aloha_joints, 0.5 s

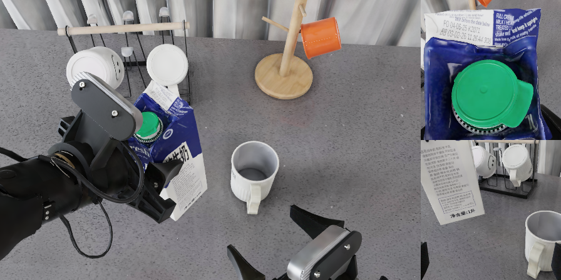R joints 38 65 -36 -5 -5 13, 280 -80 194, 76 58 -30, 57 -81 -12, 99. L joints -30 82 -87 -11 47 14, 348 65 281, 62 -50 -60, -64 -77 -2, 65. Camera 112 -10 683, 53 1 -85, 3 -100 0
[-0.516, 1.440, -1.515, -0.189, 0.817, 0.249, 0.65, 0.658, 1.131, -0.631, -0.086, -0.085, 0.228, 0.99]

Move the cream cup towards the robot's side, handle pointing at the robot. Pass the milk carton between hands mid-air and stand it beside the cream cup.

[-0.572, 1.536, -1.619, -0.297, 0.870, 0.380, 0.24, 0.712, 1.111, -0.467, 0.010, -0.405, 0.016, 1.00]
